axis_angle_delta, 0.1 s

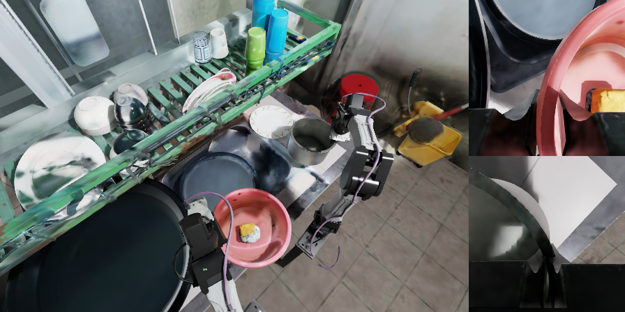R 181 -545 133, 26 -35 -90, -85 -53 -4, 2. L 258 80 194, 48 -50 -72, -47 -84 26, 20. Camera 72 188 966, 37 -39 -84, -73 -68 0

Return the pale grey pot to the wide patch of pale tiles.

right position: -0.2 -3.8 -0.7; rotation: -0.47 -0.06 -0.88 5.7; gripper: 0.0
left position: 2.4 -2.1 -0.7; rotation: -0.17 -0.79 0.59 6.9; gripper: 0.0
